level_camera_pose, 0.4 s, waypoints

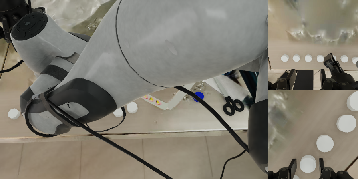R -216 684 309, 0 100 -1, 62 0 -79, 46. L -309 500 399, 0 96 -26, 100 0 1, 50. Camera 700, -9 88 47, 99 10 0
R446671327500600499562500421046 L423625350500596474600500501050

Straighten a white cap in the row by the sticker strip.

R453658327500600500562500422046 L423625350500597474600500501050
